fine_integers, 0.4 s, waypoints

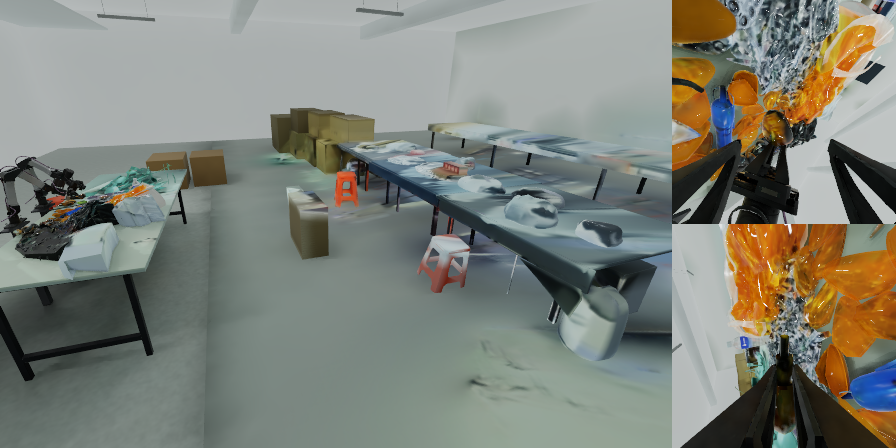R 394 -9 135, 89 2 -45, -45 -10 -89, 15. L 368 95 164, 66 -51 -54, 66 5 75, 88. Camera 1726 -3287 1052, 27 88 -39, 95 -30 0
39357,-923,13469,-16397,14642,-9950,1546,36764,9521,16350,16700,13663,2627,8773

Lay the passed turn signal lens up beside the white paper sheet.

40430,-572,15514,-15681,14434,-10362,0,37529,9545,17516,16434,13276,3127,8830
